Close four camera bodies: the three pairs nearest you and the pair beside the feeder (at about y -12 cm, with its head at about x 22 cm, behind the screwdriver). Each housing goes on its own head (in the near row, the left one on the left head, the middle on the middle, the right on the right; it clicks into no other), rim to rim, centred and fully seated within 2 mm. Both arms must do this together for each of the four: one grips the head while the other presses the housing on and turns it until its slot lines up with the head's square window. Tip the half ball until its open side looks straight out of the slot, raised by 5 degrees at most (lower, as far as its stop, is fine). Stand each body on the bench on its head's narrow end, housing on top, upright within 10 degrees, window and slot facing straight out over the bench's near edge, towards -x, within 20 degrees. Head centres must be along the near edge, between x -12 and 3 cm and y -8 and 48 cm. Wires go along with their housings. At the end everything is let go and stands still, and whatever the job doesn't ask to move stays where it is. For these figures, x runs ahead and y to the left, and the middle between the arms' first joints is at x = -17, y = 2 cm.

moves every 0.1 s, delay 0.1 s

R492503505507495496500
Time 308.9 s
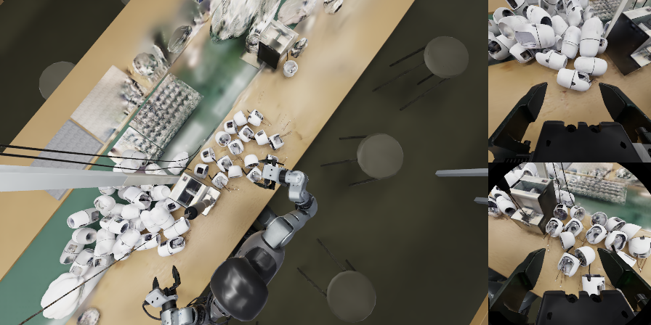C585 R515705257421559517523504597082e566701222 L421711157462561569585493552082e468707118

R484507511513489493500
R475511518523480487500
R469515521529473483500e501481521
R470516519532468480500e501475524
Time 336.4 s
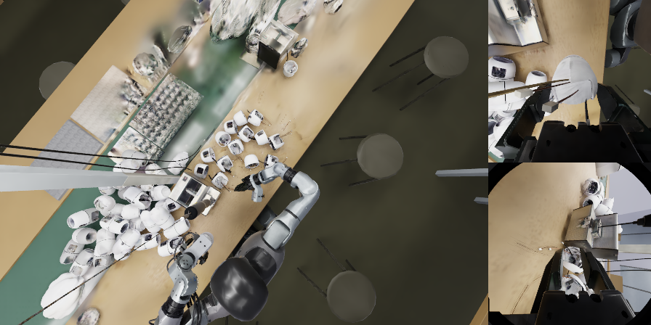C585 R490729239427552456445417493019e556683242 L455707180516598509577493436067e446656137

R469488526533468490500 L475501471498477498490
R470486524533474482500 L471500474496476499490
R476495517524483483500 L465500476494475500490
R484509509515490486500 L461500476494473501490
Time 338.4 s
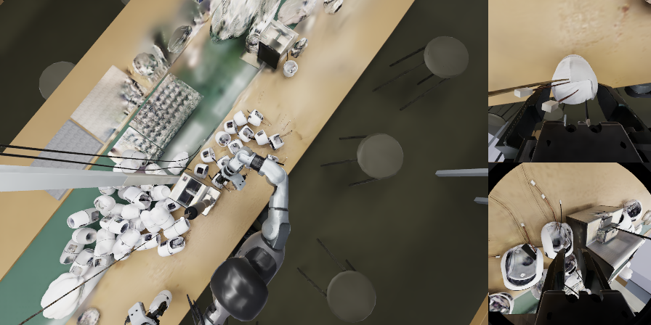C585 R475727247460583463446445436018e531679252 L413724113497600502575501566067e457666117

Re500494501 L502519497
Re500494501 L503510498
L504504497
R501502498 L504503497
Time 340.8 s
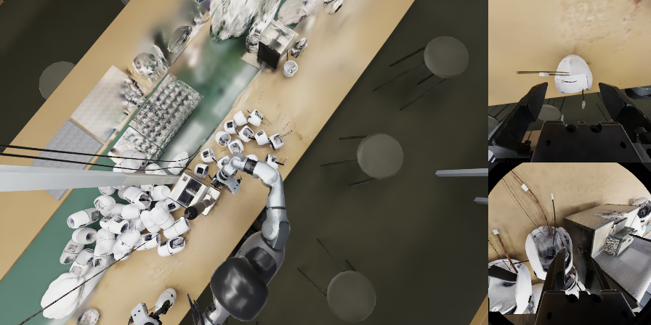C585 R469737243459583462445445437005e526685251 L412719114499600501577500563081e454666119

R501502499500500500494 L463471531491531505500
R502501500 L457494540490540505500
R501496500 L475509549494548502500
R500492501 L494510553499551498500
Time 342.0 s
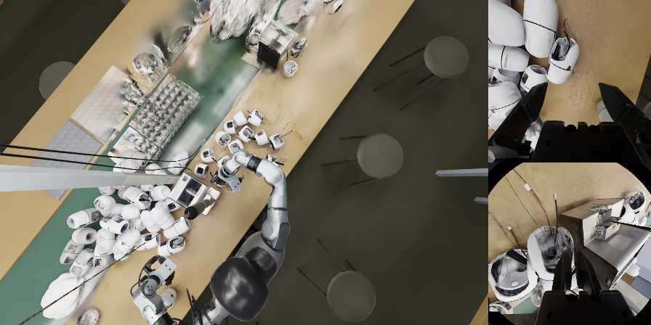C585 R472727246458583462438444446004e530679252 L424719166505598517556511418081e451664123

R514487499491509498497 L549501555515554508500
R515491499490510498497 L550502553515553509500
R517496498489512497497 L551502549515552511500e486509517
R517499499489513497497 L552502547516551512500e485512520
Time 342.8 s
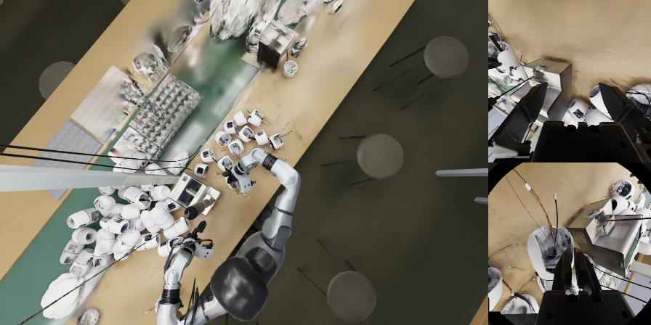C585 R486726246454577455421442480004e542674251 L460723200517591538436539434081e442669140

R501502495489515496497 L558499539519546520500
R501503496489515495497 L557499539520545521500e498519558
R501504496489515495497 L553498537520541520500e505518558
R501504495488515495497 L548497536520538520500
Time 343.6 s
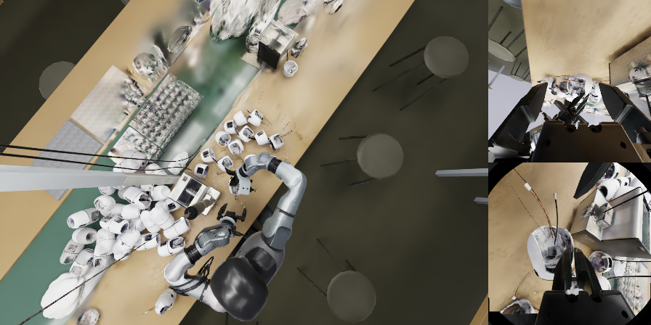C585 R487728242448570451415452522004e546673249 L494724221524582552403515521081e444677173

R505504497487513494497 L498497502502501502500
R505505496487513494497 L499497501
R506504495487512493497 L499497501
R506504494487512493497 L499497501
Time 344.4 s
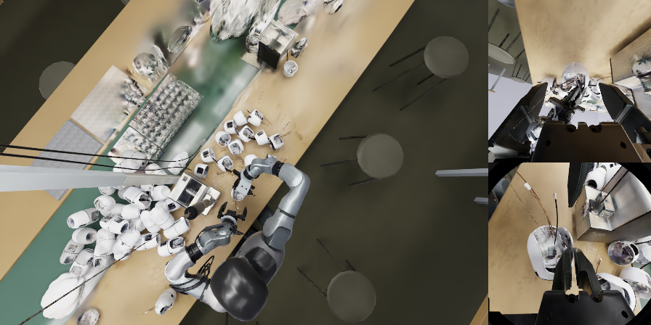C585 R490731238443563447421477557004e549673248 L493724222523582553403513522081e445676174

R502501490494505497497
R498498490497503499497
R496496491498502499497
R499499490497503498497
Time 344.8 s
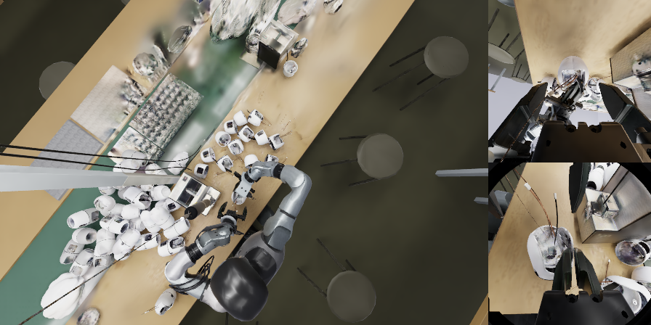C585 R490731235443562446423481561004e550673248 L493724222523582553403513522081e445676174

R500500493498502499497
R501500496
R502501499
R503502500
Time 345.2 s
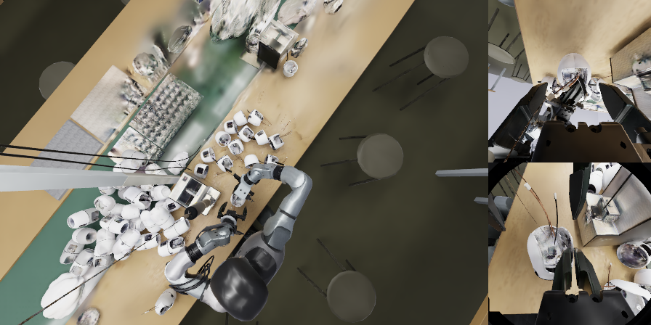C585 R490730233442561446424482562004e550672248 L493724222523582553403513522081e445676174

R503502500
R503502500
R502501500
hold
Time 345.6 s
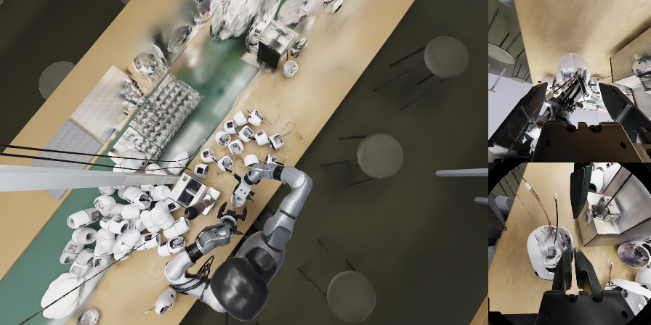C585 R490731233442561446424483562004e550672248 L493724222523582553403513522081e444677174

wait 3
L502508503502500497500
L504516507504499495500
L504521511503499495500
L504520513502499498500
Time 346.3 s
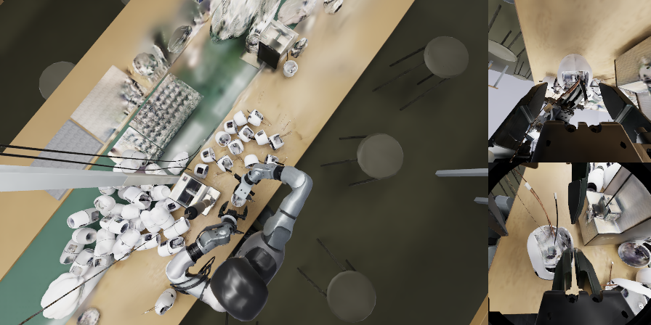C585 R490731233442561446424483562004e550672248 L495728224527579555404517523081e445680174

L504517512
L503515509
L501509505500499500493
L501506502500499500493
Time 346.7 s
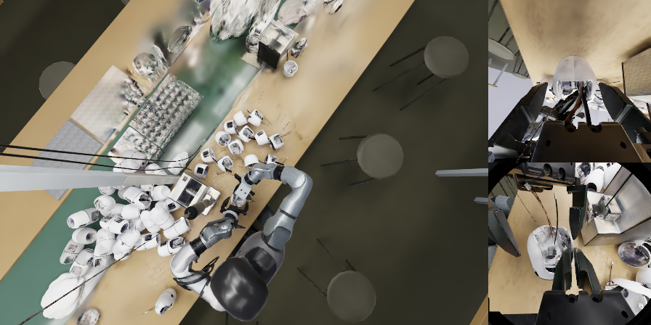C585 R490731233442561446424483562004e550672248 L496732227527578556404516522079e446683176

L501503500500500500460
L501503500499500500460
L500502499499500500460
L500502499499499500460
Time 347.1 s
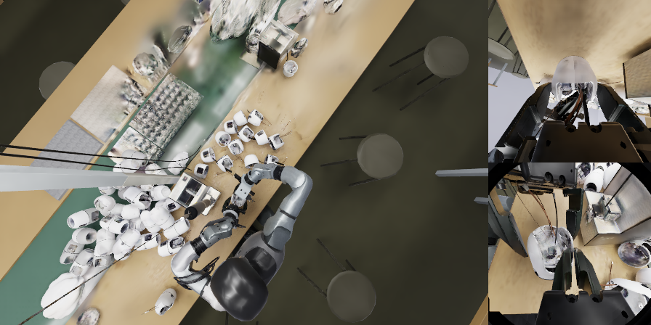C585 R490731233442561446424483562004e550672248 L496732228527578557404516523067e447684176

R500500499500500500514 L500502499499500500460
R499500499500500500513
R500500499500500500509
R500500501 L502499499
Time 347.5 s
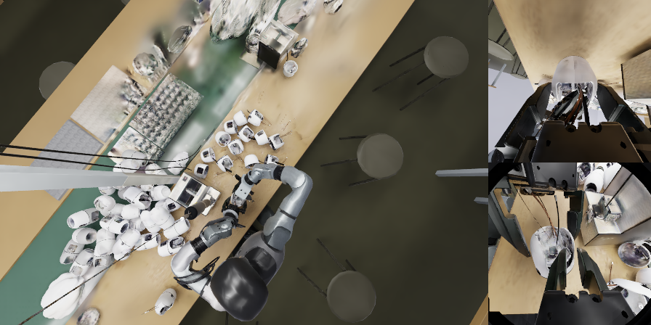C585 R490731233442561446424483562015e551672247 L496733227526578556404516522067e447684176

R506494506 L502499499
R512489510
R520487507502500497500
R524488501505500495500
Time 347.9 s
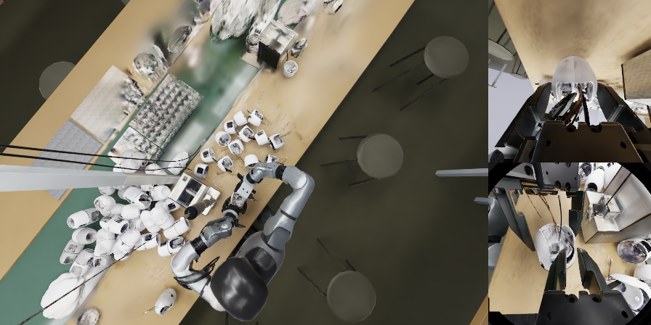C585 R495728236444563447423483562015e552668246 L496733227526578556404516522067e447684176

R524491496505500494485 L501500500503508505490
R522493492504499495485 L501500500506516511490
R513497494502499498495 L499500500509523517490
R506499497 L498501500509525519490
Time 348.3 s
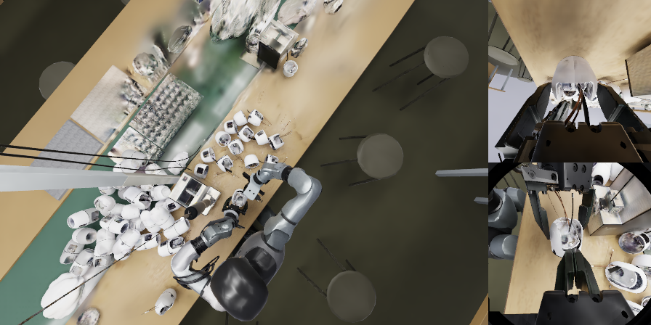C585 R502725235448570451422484561000e553660244 L497732227527578556407506537067e447681178

R501501498 L499501500509524519490
R501501499 L499501500508522518490
R501501499 L498501500506514511490
R501501499 L496501501503507506490
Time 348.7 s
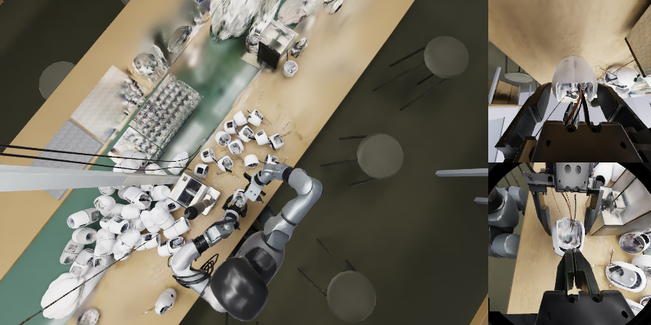C585 R502725235448570451422484560000e553659243 L497732227528578556421485560067e449677180

L497501501
L496501502
L496500502
L496500502
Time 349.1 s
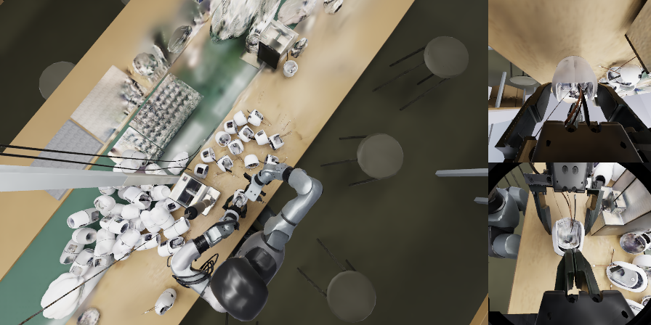C585 R502725234448570451422484560000e553659243 L497733227528578556422484561067e449677180

L497499502
L497499502
L498500501
hold
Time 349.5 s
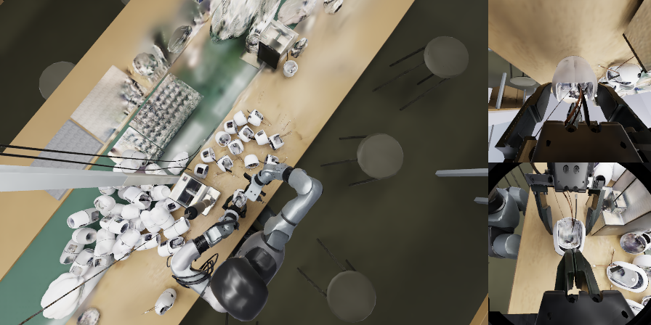C585 R502725234448570451422484560000e553659243 L497733227528578556423483561067e449677180

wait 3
R495508494501500498500
R490516487
R485523483502501496500
R483523482503501496500
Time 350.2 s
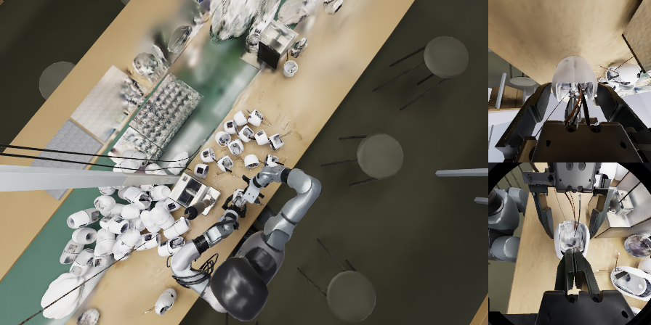C585 R500730230449570450422486561000e553663245 L497733227527578556423483561067e449677180

R487520487504501496500
R490517491503500497500
R492514494
R492513496
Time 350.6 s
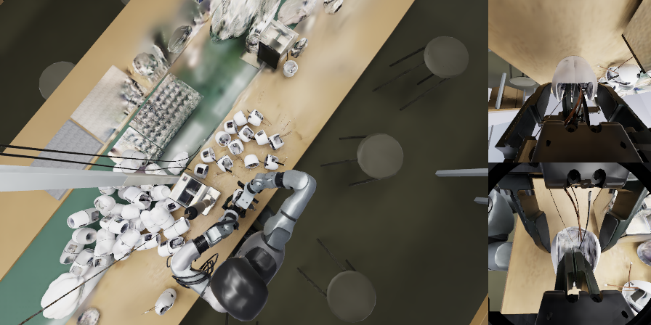C585 R495737225451572452422488561000e551669247 L497733227527578556422483561067e449677180

R495508497
R498504500
R498501499499500502500 L502498502
R497500496495499504500 L502498502
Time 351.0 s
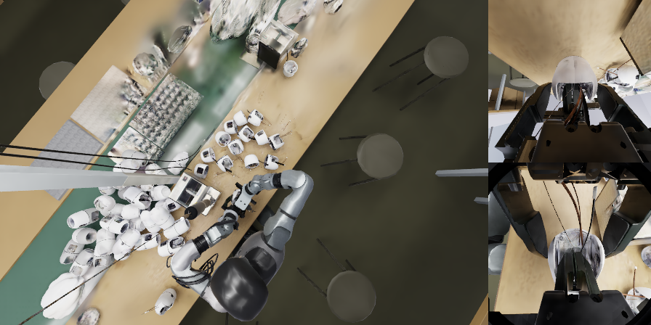C585 R494738224450571451422487561000e551673247 L496733227526579555423483561067e449677180

R496498495493499506500 L502498502
R497496494492498506500 L503497502
R497494494492498506500 L503497502
R497493494491498507500 L502497502
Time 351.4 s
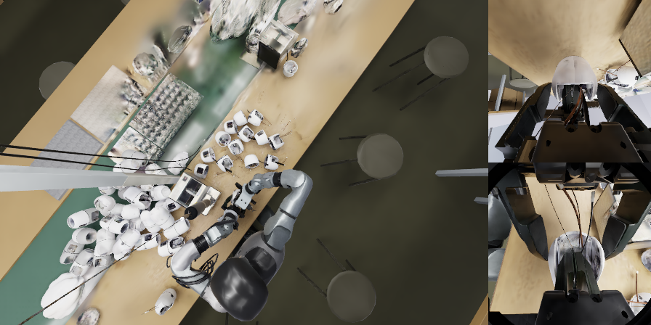C585 R493737223446564445422486561000e551675247 L496733227526579555422483561067e449677180

R497492493490498507500 L502497501
R496490493490498508500 L502498501
R497489493490498508500 L502498501
R497488493490498508500 L502498501
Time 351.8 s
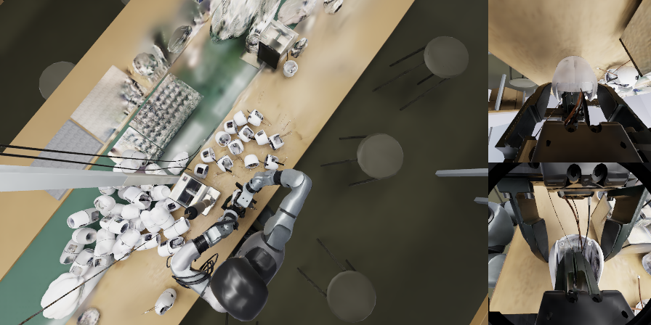C585 R493736222443555439422487561000e551678247 L496733227526579555422483561067e449677180

R497488494490497509500 L501499501
R497487494489497509500
R497489494492498507500
R497490494495498505500
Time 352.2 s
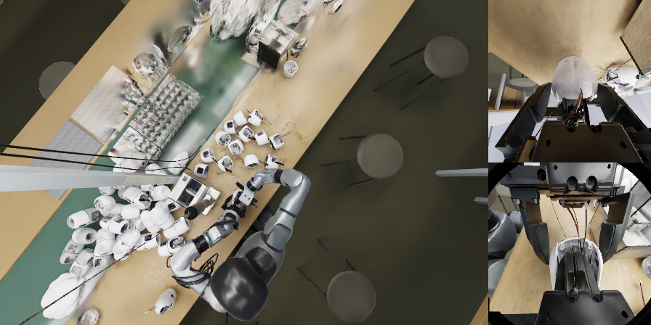C585 R493734222441546434422487561000e551680247 L496733227527578556422483561067e449677180

R501491499498499503500
R506491505499499501500
R510489511501499500500
R513489515502500499500 L497503497
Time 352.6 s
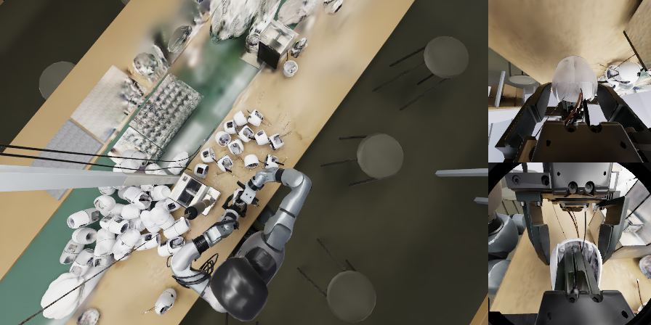C585 R495732223441545433422487561000e552677246 L498731228529576558422484560067e449677180

R519485524505501497500 L495506495497500503490
R523480528507501496500 L495506495497499503490
R513478533506504496520 L497504496
R501481533504507497520 L498503497
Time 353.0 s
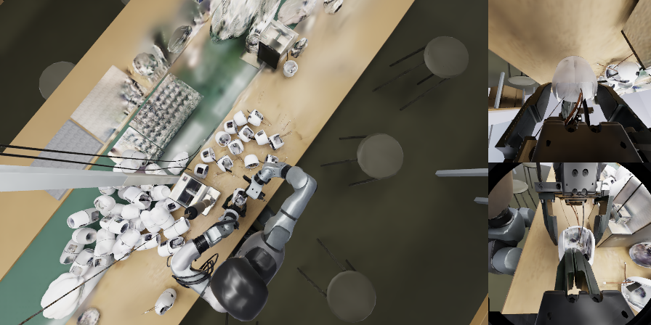C585 R502726233443554438422488561011e553670246 L496732228527578557422483560067e448675180

R474489540505516496514 L495492490495499499490
R455496547508522494500 L490481483491498499490
R442506551514528495500 L485470474486497498490
R439512552518531497500e489522508 L487466468483497497490
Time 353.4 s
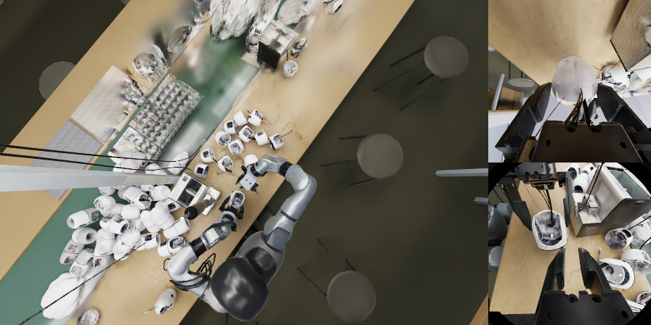C585 R487725248432562460439483577019e550670247 L491725222524583550420488559067e447667176

R443510550526531499500e489522507 L485465465479493499490
R446500550533532503500 L488466464475490501490
R457499540529523504500 L492474469474486502490
R470509526519515503500 L493480477476482503490
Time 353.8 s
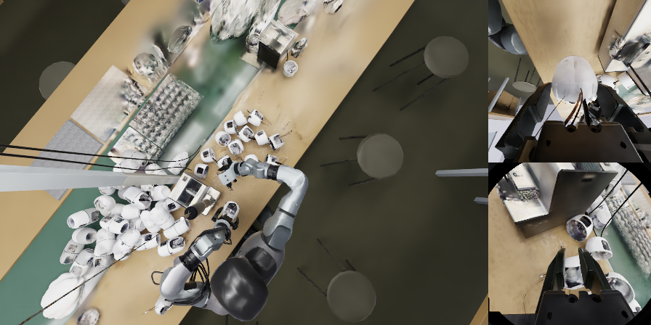C585 R470728260424565500464459584019e546676249 L486714213517593532415497553067e449655172

R486507519511508501500 L496492486484486501490
R494501512506504500500 L499498492491492499490
R498495508504502500500 L499501497496496498490
R496493505503501501500
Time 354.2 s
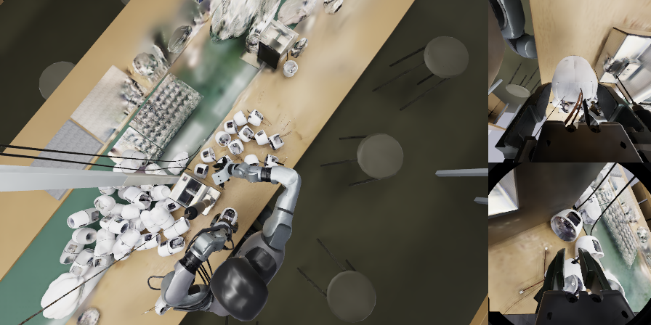C585 R467731263425566509470453583019e543681250 L486712209513597521410503543067e452649173

R496493504503500502500
R496493502
R496494502
R496495501
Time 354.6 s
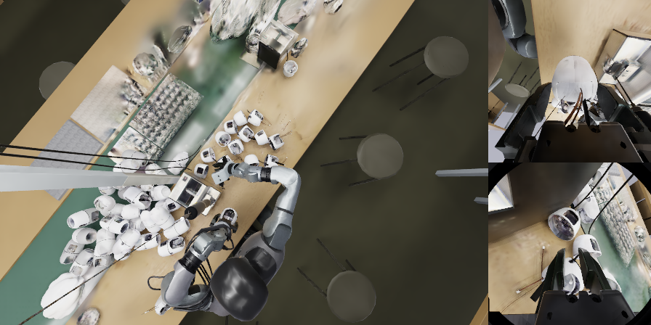C585 R467730264425565511470451582019e543681250 L485712209513597520409503542067e452649173

R498496501
hold
hold
hold
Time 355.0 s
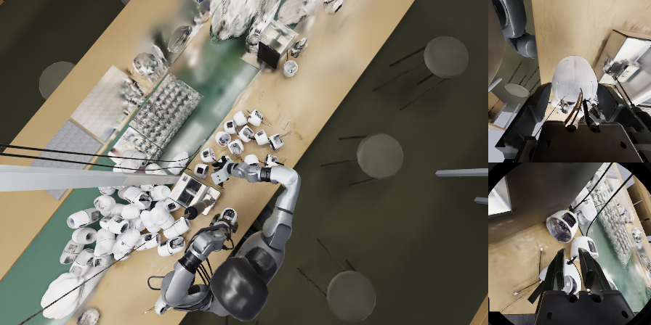C585 R466730264424564511470451582019e542682250 L485712209513597520409504542067e452649173

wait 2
R493507500500501501500
R485513500
R480517502501502501500
R484519507502502499500
R488515507
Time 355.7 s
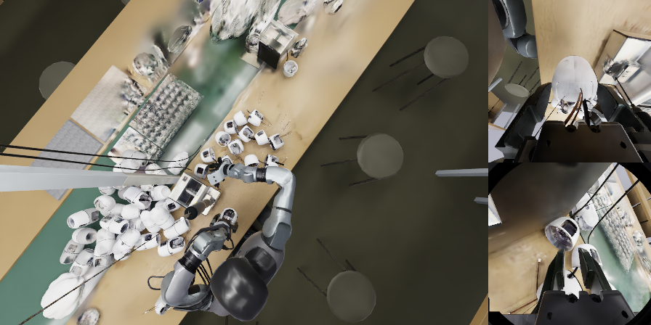C585 R460734264422562511472450582019e538686250 L485712209513597520409504542067e452649173

R491511506
R492506503
R492504503
R495503501
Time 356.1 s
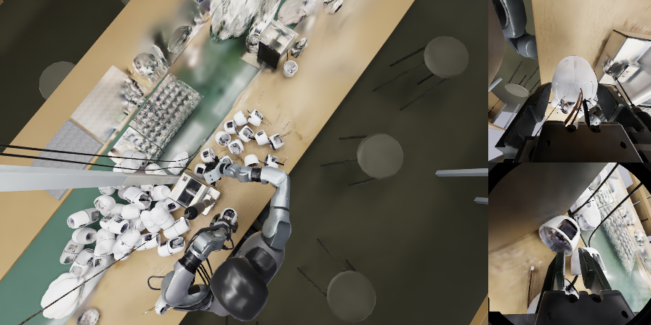C585 R457736265423562513472450582019e534689250 L485712209513597520409504542067e452649173

R498502500
R499502499500500500481
R499501498499500500481
R499501499500500500492
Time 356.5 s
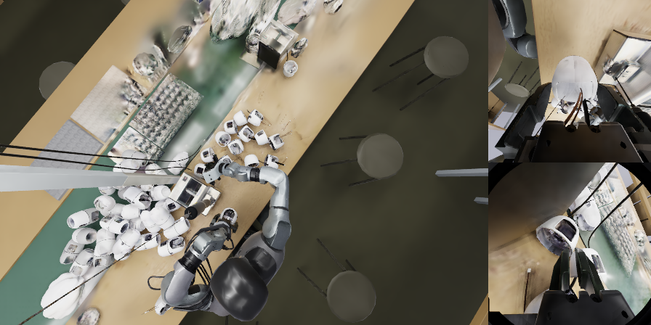C585 R456736266423562513473449582005e533689250 L485712209513597520409504542067e452649173

R499501498
R499501498
R499501498
R500501498
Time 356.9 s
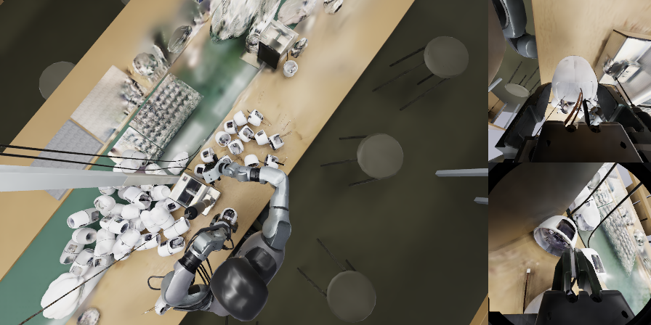C585 R456736266423562513473449582004e533689250 L485712209513597520409504542067e452649173

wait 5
R503499497
R507497496499501500497
R511495495
R513493494498503500497
